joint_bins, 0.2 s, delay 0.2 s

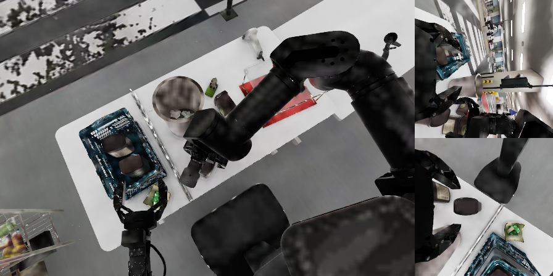R joints 82 -171 -62 -106 -42 53 38, 356 19 149, 0 0 -100, 85 53 0, 97. L joints 45 42 9 -130 26 -3 -4, 396 227 275, 89 -43 -15, -45 -88 -12, 97. Camera 208 104 956, 25 -16 -95, -54 -84 0

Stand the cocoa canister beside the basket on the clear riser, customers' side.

138 131 122 127 145 135 136 255 128 130 130 128 130 131 127 255
